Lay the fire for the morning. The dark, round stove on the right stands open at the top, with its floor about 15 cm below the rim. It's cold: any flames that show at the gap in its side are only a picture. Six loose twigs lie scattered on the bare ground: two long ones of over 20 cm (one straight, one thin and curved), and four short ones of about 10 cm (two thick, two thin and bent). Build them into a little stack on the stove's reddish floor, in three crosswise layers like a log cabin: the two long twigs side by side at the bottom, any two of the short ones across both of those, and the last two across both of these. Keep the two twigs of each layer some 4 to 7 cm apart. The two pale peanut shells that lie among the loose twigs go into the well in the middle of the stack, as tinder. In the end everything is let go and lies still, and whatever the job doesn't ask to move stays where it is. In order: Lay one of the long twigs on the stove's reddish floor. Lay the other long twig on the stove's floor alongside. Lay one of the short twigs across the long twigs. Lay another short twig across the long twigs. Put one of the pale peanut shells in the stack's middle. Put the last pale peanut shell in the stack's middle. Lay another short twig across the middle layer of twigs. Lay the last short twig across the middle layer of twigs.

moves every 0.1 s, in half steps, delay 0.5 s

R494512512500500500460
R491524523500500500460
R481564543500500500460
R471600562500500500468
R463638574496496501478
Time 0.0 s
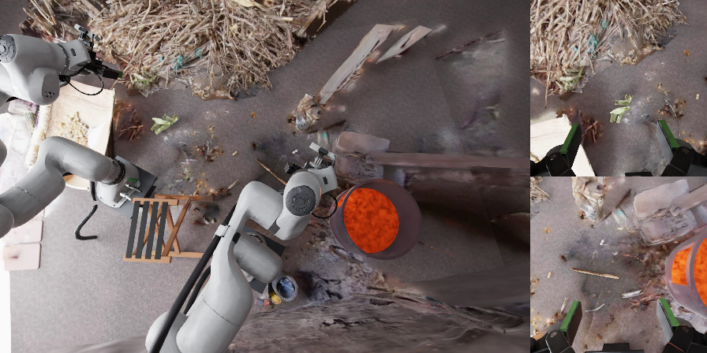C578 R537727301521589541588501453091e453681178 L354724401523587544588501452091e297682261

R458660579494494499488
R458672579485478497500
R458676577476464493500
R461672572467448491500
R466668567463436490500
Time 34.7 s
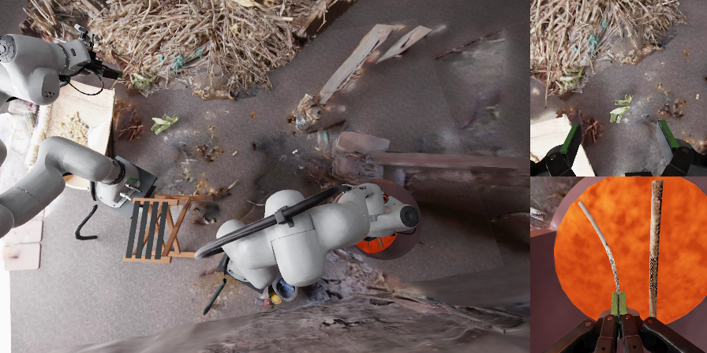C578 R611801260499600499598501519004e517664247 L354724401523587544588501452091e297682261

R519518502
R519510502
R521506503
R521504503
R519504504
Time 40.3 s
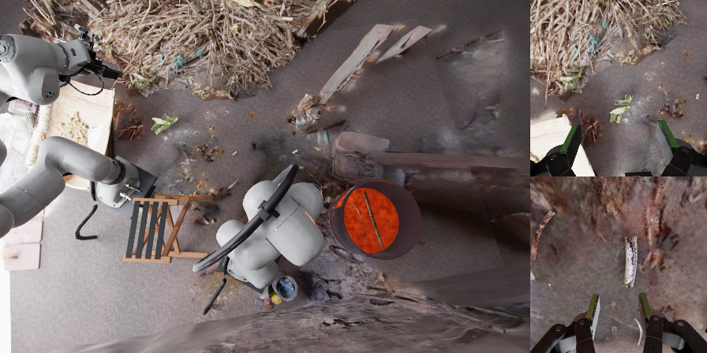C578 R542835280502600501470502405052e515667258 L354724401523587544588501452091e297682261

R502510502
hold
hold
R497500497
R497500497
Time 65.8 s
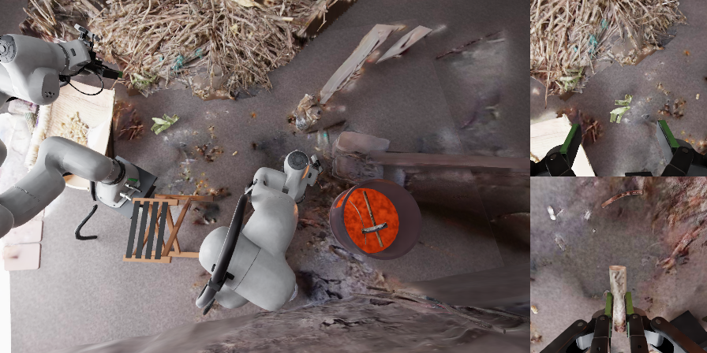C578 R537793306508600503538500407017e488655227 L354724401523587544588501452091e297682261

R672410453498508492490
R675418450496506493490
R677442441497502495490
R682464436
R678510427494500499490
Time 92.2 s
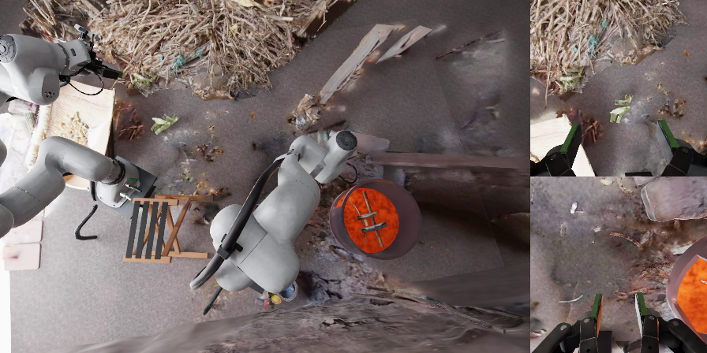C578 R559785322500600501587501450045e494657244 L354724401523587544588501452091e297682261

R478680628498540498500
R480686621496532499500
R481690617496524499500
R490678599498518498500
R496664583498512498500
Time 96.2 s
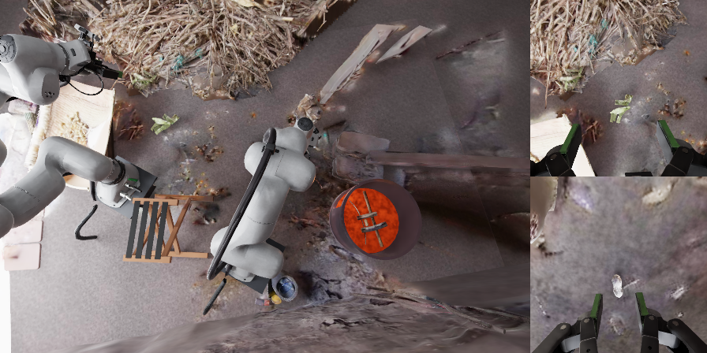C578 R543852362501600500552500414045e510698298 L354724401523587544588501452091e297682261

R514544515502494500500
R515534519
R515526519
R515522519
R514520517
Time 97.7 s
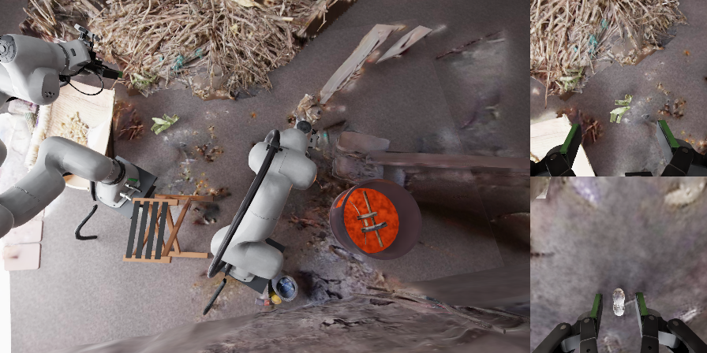C578 R542861362500600500560500420045e512705300 L354724401523587544588501452091e297682261

R499494496
R499494496
R499494496
R499494496
R499496496
R499496494
R497498495
R496498493
R499498494
R499498496
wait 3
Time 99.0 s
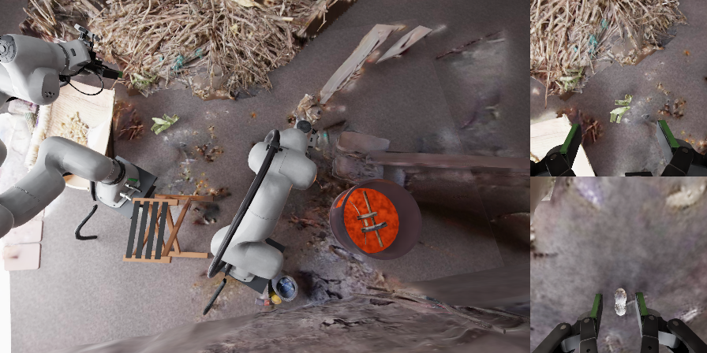C578 R542861363500600500560500420045e512705300 L354724401523587544588501452091e297682261

R500502500500500500460
R500502500500500500460
R500502500500500500460
R500502500500500500469
R500502500500500500479
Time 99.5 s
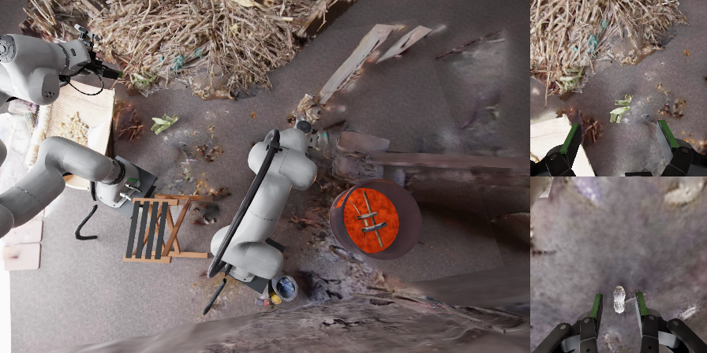C578 R542860362500600500560500420045e512704300 L354724401523587544588501452091e297682261

R500500500500500500487
R500500502500500500487
R500500502500500500487
hold
hold
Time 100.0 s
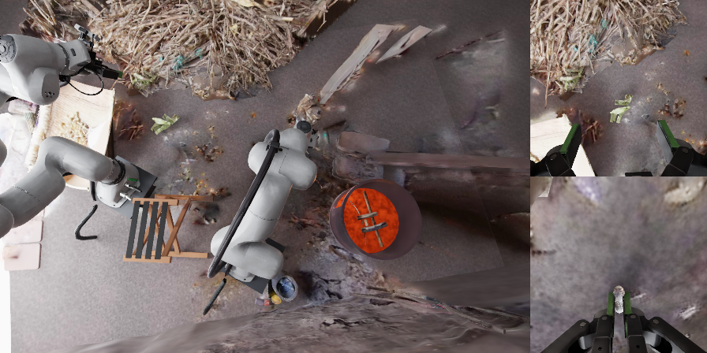C578 R542860362500600500560500420013e512703299 L354724401523587544588501452091e297682261

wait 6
R500482500
R500462500
R509420488
R518384469
R532352443498492500490
R542332421498486502490
R550326403498476502490
R555328391498470502490
R554332387498458502490
R551338388500450502490
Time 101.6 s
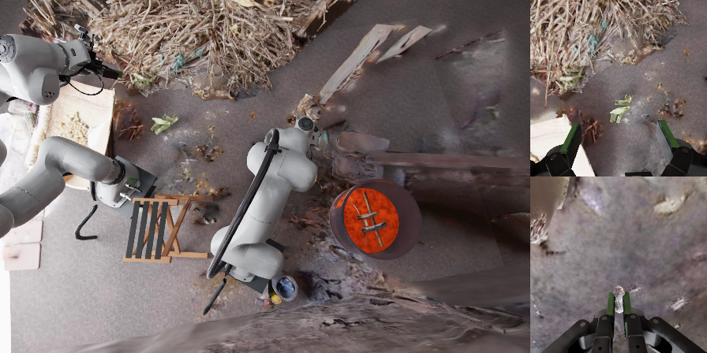C578 R545848362501600500561500421013e512695294 L354724401523587544588501452091e297682261

R549342392500440502490
R550346394500434500490
R552348396500428500490
R557350397500424500490
R560356394502422500490
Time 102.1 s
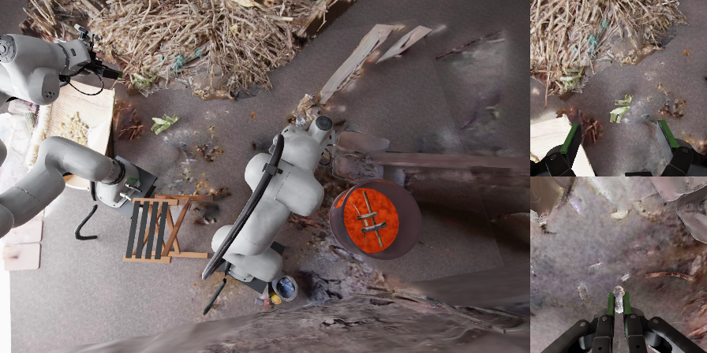C578 R559818346500600499575499434013e510674275 L354724401523587544588501452091e297682261

R566360393502422500490
R573372387502426498490
R579380386502428498490
R588398380502440498490
R597410376500448498490
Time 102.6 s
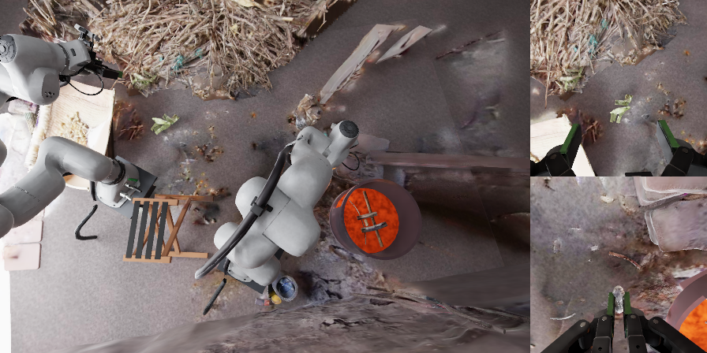C578 R572789328499600499596500473013e504661255 L354724401523587544588501452091e297682261

R608444369500466498490
R617474367500478498490
R618518369500488498490
R618550371498492498490
R617584383
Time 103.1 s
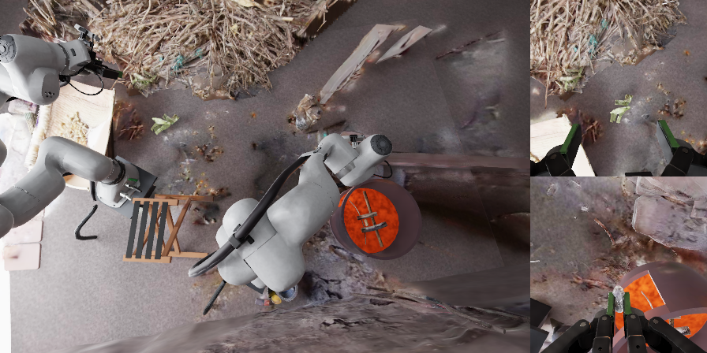C578 R586768305500600500599500515013e498656241 L354724401523587544588501452091e297682261

R619606393
R614630406
R608642416
R590646443
R572642465
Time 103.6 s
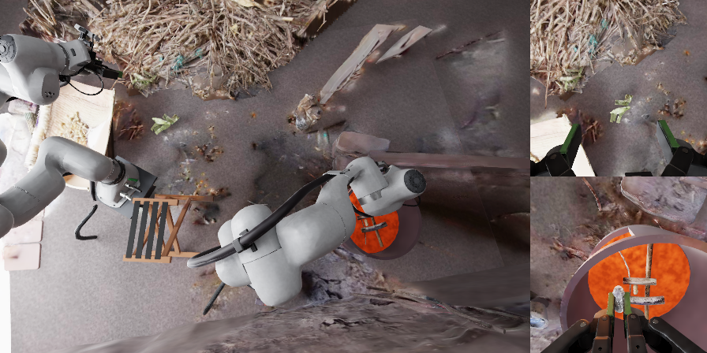C578 R606770274499600500597501523013e504658238 L354724401523587544588501452091e297682261

R553622490
R542602503
R535576509
R533558509
R530542507
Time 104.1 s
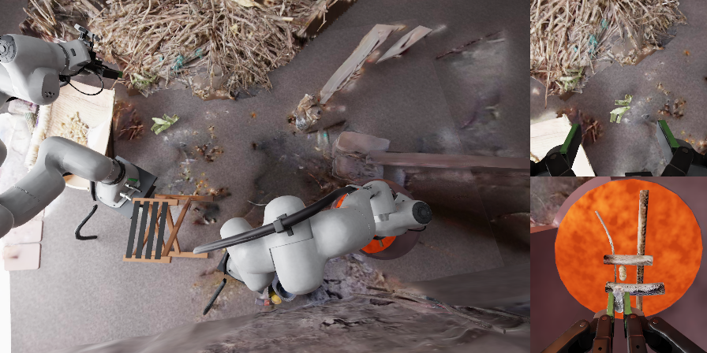C578 R617792260499600499597501524013e517663243 L354724401523587544588501452091e297682261

R530534507
R528524508
R526518508
R526512506
R526510506
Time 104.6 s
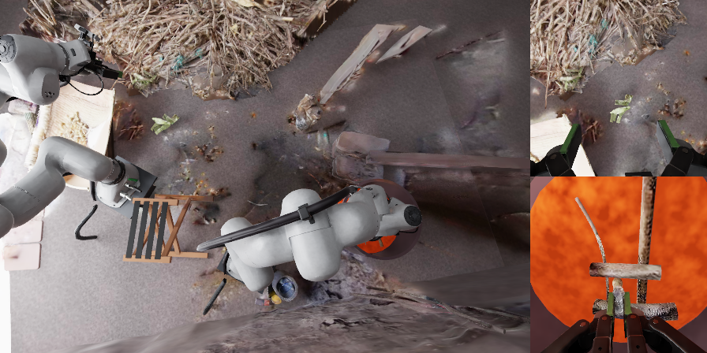C578 R619807259498600498597502524013e527669248 L354724401523587544588501452091e297682261

R526510506
R526510506
R521510503
R515508503
R507506503
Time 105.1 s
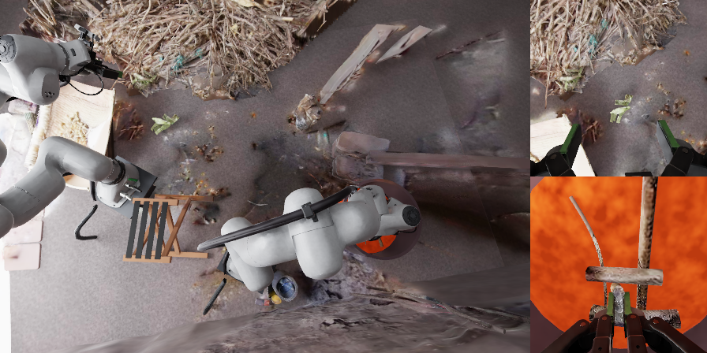C578 R619808259498600498597502525013e528670248 L354724401523587544588501452091e297682261

hold
hold
R498496500
R498496498
R498496498
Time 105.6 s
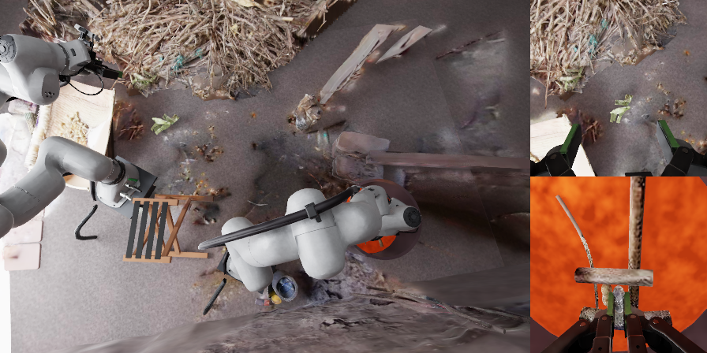C578 R622810260500600500597500525013e530671248 L354724401523587544588501452091e297682261

R498496498
R498496498
R498496498
R498496498
R498496498
R498496498
R498496498
R498496498
R498498498
R496498499
R496500499
R496500499
R496500499
R496500499500500502514
R496500499500500502511
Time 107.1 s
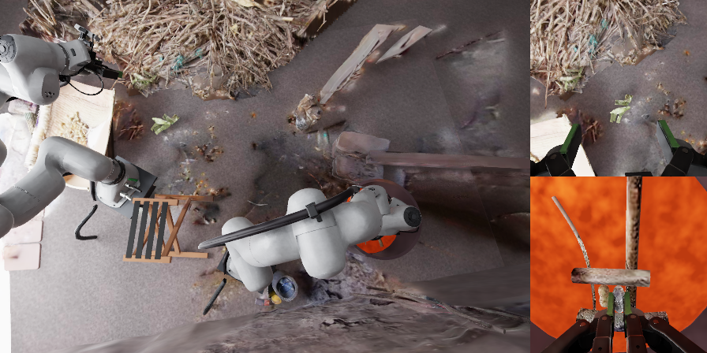C578 R623810260501600500597499525013e530672248 L354724401523587544588501452091e297682261

R496498499500500502511
R496498499
R496478499
R498458500
R495414505
R492378510
R473352537
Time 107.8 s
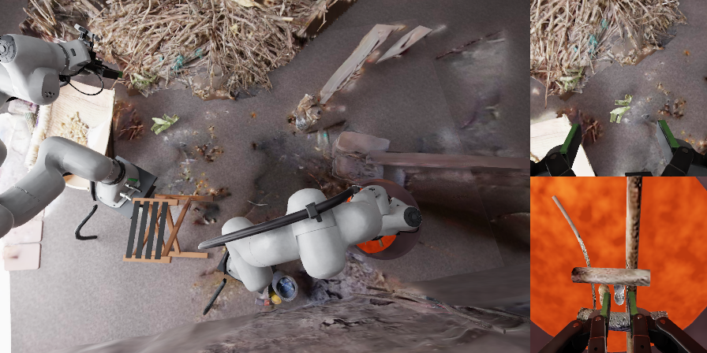C578 R623810260500600500597500525024e529671248 L354724401523587544588501452091e297682261

R456338561
R434346591495502497516
R420360606495504497516
R406384618495502497512
R398402621496500499500
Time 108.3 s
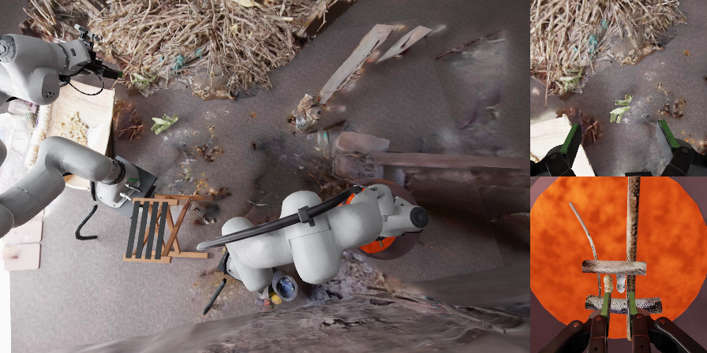C578 R621796261499600502597500525024e522666245 L354724401523587544588501452091e297682261

R391436625495494497500
R387462628495488497500
R390516619495480497500
R396556610495476497500
R413608587495474495500
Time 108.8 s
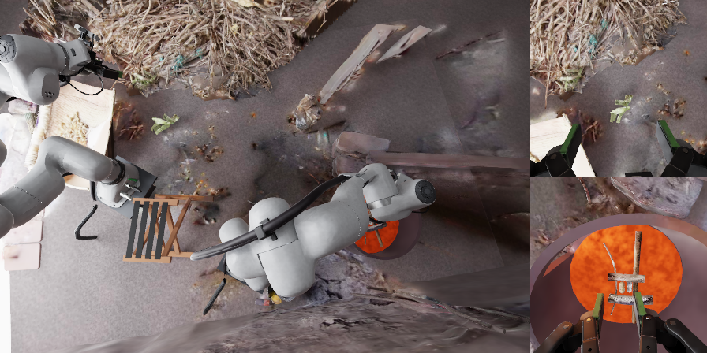C578 R605767285499600502596501528040e504658240 L354724401523587544588501452091e297682261

R430644571497474495500
R449674555497476495500
R461690546497476495500
R474698539499476496500
R480700537499478496500
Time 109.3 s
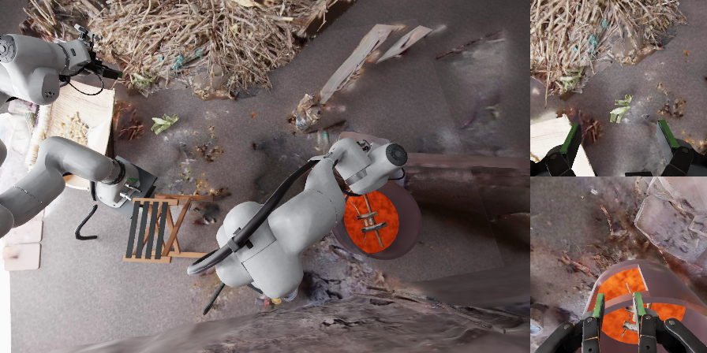C578 R585769306498600501591502541040e498657241 L354724401523587544588501452091e297682261

R488702538499482496500
R493704541502484498500
R498706544502488498500
R504706544502490498500
R512686544502494498500
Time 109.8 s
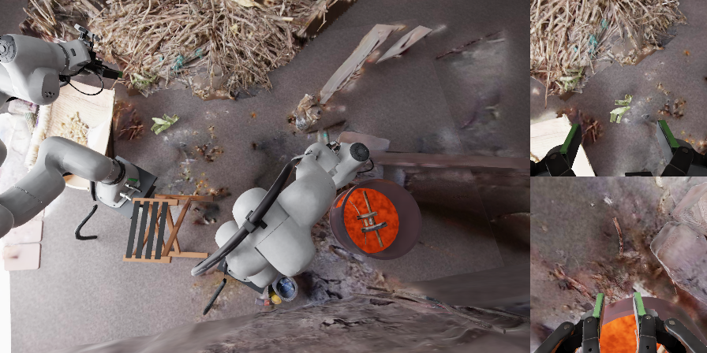C578 R573804313499600500583501555040e508663254 L354724401523587544588501452091e297682261

R516668544
R519630539
R518600535
R515564531
R512538528
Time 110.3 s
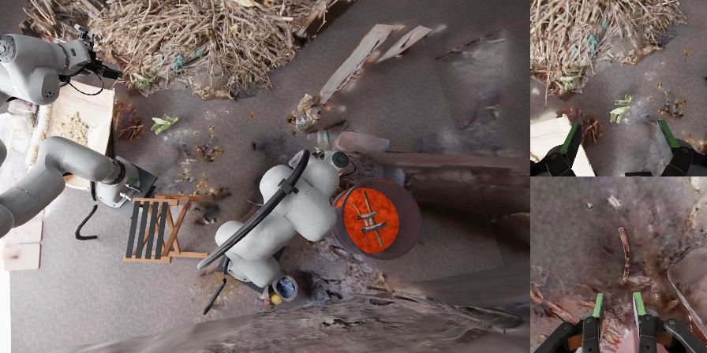C578 R570835315499600499580501560040e521676269 L354724401523587544588501452091e297682261

R510522526
R507516523
R504514518
R502514510
R501510504
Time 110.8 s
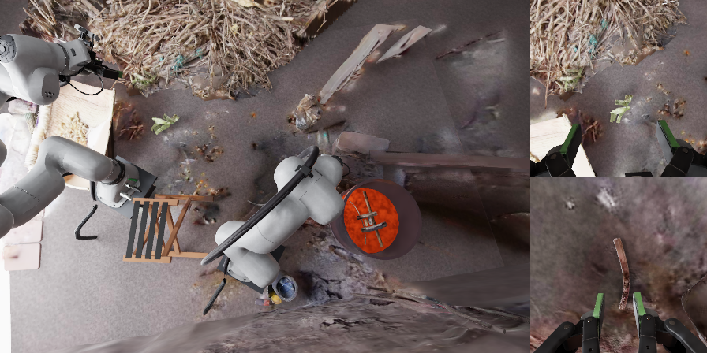C578 R571851317499600498579502561040e530689278 L354724401523587544588501452091e297682261

R500506500
hold
hold
R500496498
R500496498
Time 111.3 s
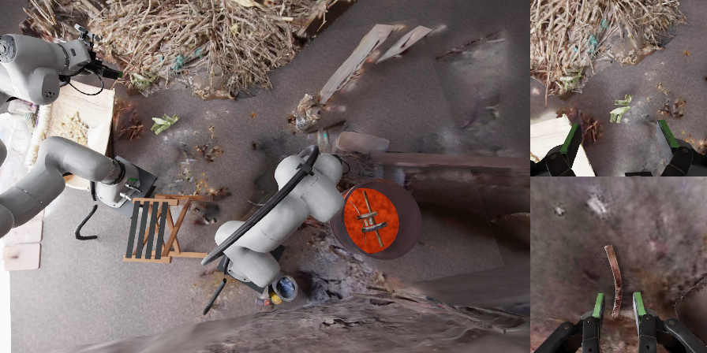C578 R572853320500600500579500562040e531691279 L354724401523587544588501452091e297682261

R500496498
R500496498
R500496498
R500496498
R500496498
R502496498
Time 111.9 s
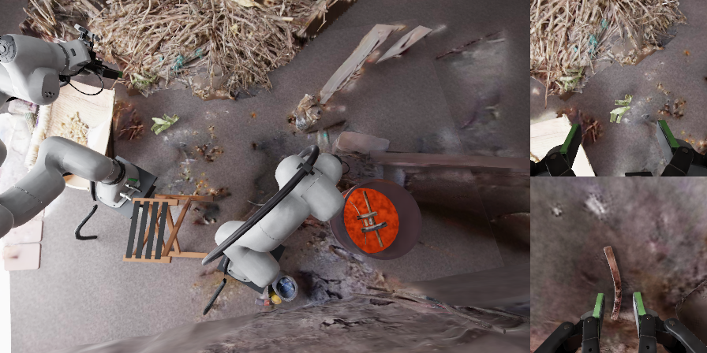C578 R572853320500600500579500561040e531692280 L354724401523587544588501452091e297682261

R502496498
R502496498
R502496498
R500496498
R500496498
R499498496
R499498496
R497500497
R497500497
R497500497
R495512497
R493526495
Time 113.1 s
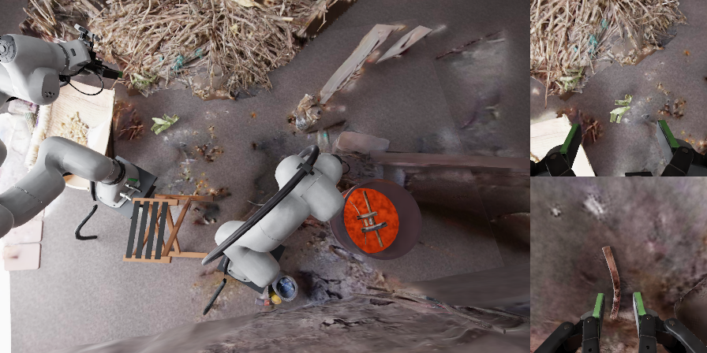C578 R572853320500600500579500561040e531692280 L354724401523587544588501452091e297682261

R493536497
R496548499
R498550502
R504548507
R507538511
R509530514
R512524516
R512520516
R511520514
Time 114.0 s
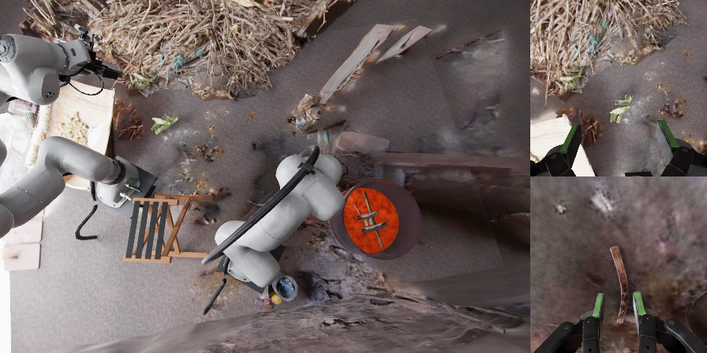C578 R570857318499600499579501561040e532694281 L354724401523587544588501452091e297682261

R509520514
R507520511
R504516509
R501510506
R501502504
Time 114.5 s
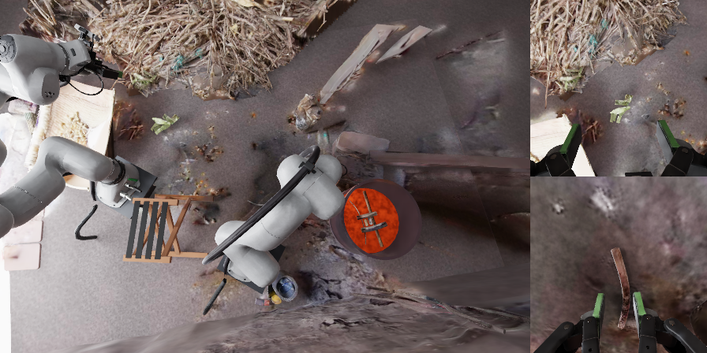C578 R570858319500600499579501561040e533696281 L354724401523587544588501452091e297682261

R498496502
R498494500
R498494500
R498494498
R498494498
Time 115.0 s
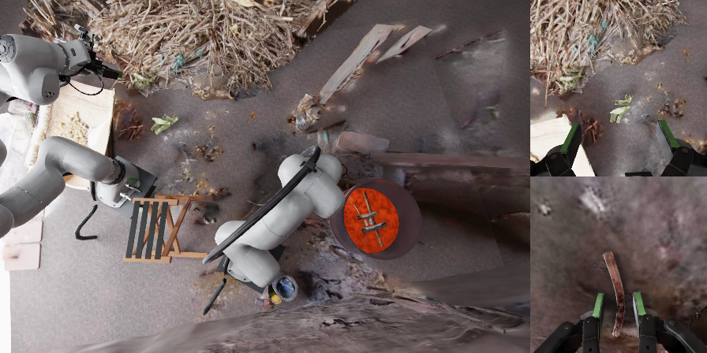C578 R572861320500600500579500561040e533698282 L354724401523587544588501452091e297682261

R500494498
R500494498
R500494498
R500494498
R497494497
R497496497
R495498497
R495498495
R495498495
R495498495
R497498497
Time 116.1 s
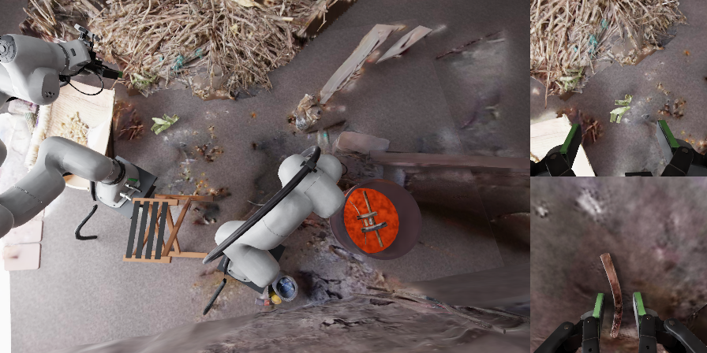C578 R572861320501600500579499561040e534698282 L354724401523587544588501452091e297682261

hold
hold
R500500500500500502460
R500500500500500502460
R500502500500500500464
R502502500498498500474
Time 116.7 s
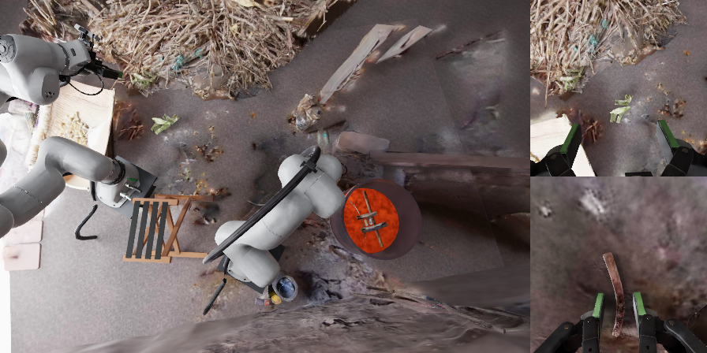C578 R571861320500600500579500561040e533698282 L354724401523587544588501452091e297682261

R500502500498498500484
R500502500500498500490
R502502502500500500490
R502500502500500500490
hold
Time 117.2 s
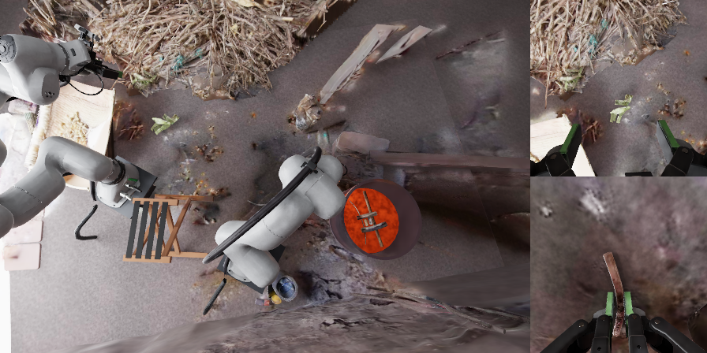C578 R571861320500600500579500561010e534698282 L354724401523587544588501452091e297682261

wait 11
R500482498
R500462498
R497416495
R493374487
R488334476498514500490
R481306463498528500490
R480298457498550498490
R475300454497566497490
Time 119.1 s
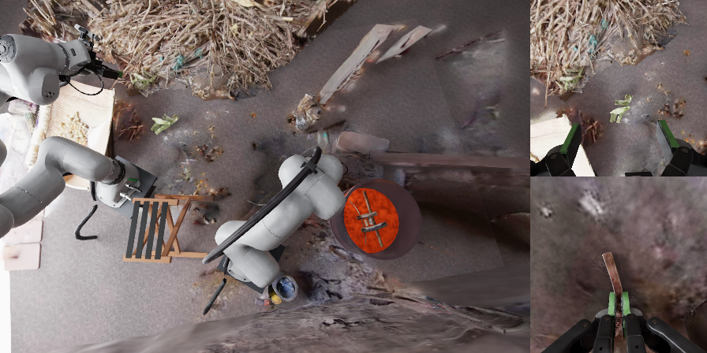C578 R572858321500600500579500561010e532693279 L354724401523587544588501452091e297682261

R472324459497576497490
R472346465497582497490
R477372470497586497490
R484390475497586497490
R493406477497586495490
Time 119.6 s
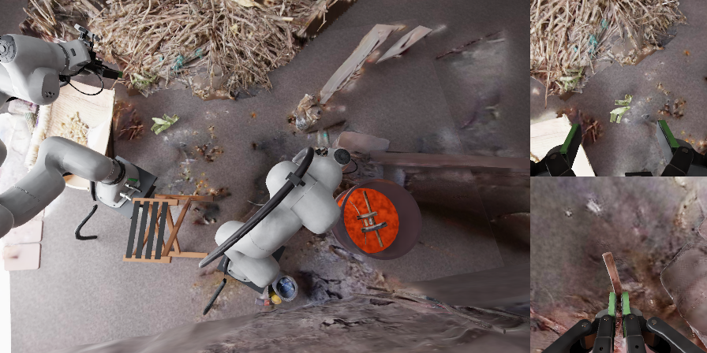C578 R574826318500600499589501546010e520675268 L354724401523587544588501452091e297682261

R499416478496586493490
R501424479496586493490
R504428483496586493490
R509432486496586491490
R514434489494588491490
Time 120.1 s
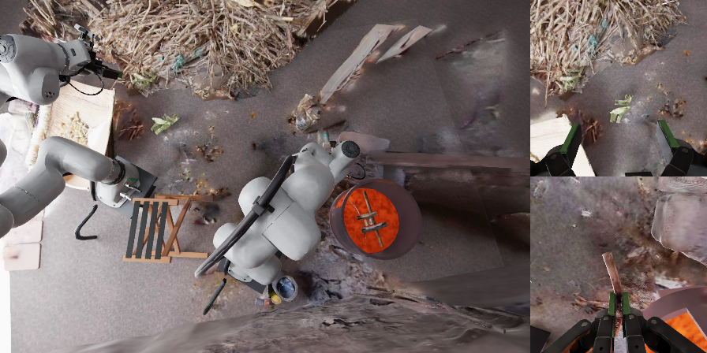C578 R572800314500600496600500495010e506661255 L354724401523587544588501452091e297682261

R516438490496588491490
R518440490495586489490
R520444489495586489490
R520446489495586489490
R522450489495586489490
